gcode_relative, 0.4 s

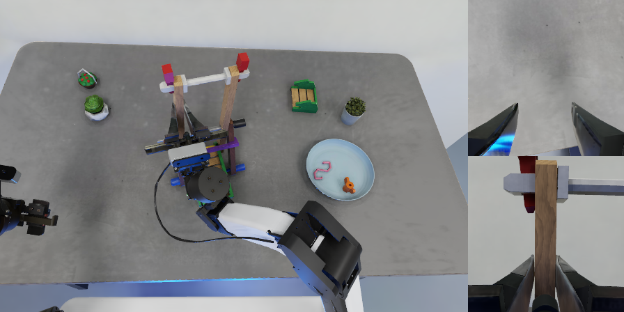R 418 67 287, 90 27 35, 29 -96 -2, 16. L 219 340 197, 41 -7 -91, -14 -99 1, 47. Camera 3 -1 842, 48 -7 -88, -1 -100 8

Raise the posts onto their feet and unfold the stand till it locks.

T1 G91 G1 X-0.2 Y0.0 Z-3.9 A1.3 B-3.9 C-0.5 S0.0
T2 G91 G1 X0.0 Y0.0 Z0.0 A0.0 B0.0 C0.0 S48.0
